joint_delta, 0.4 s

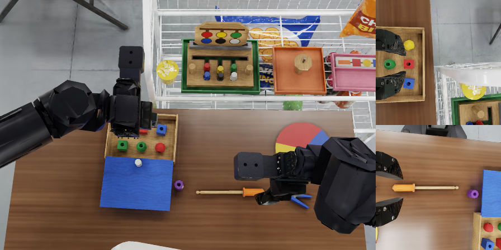R joints -55 -64 77 -136 -18 65 45, 314 -171 87, 0 26 -96, 100 -1 0, 35. L joints -70 36 -85 -93 140 32 72, 470 94 94, 21 -1 -98, -8 -100 -1, 32. Camera 148 -12 1070, 31 0 -95, -2 -100 0

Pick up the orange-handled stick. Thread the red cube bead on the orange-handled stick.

R532515523545520463469502 L521480481542457496454501
